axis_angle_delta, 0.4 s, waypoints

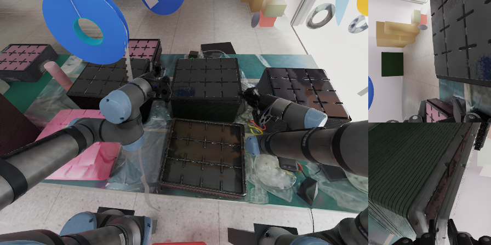R 596 -202 197, 71 61 -35, 7 44 90, 19. L 564 155 328, 90 -19 -39, -40 1 -92, 38. Camera 66 1 750, 53 9 -84, 9 -99 -4

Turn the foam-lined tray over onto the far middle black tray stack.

right position: -0.1 -2.0 0.2; rotation: -1.00 -0.02 0.01 7.9; gripper: 3.4
left position: -0.4 0.1 0.4; rotation: -0.89 0.09 0.45 0.7; gripper: 2.7
